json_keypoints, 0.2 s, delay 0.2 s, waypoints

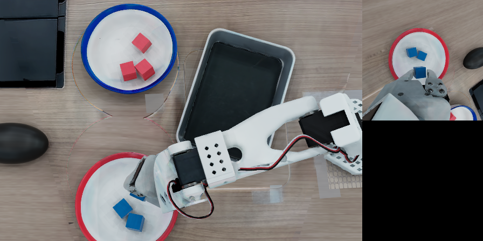R 291 87 72, 35 10 -93, 86 -42 28, 21. Camera 234 124 666, 0 -21 -98, -100 -2 0
{"arm": {"points": [249.1, 74.7, 183.4, 273.1, 95.5, 65.9, 308.6, 78.4, 77.2]}}

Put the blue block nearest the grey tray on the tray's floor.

{"arm": {"points": [215.8, 41.3, 189.8, 242.6, 53.4, 72.7, 266.8, 46.5, 80.5]}}
